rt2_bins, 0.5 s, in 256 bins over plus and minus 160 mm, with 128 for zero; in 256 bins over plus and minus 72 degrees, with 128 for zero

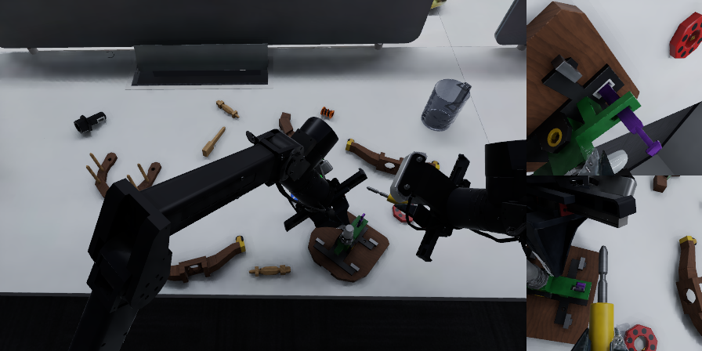R 300 -219 152, 49 48 -73, 83 -50 23, 13. L 306 -136 67, -20 -61 -76, 30 -78 55, 0. Camera 4 4 707, 54 2 -84, -1 -100 -3

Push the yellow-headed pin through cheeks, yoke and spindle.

0 81 130 57 138 141 116 255 128 128 128 128 128 128 255
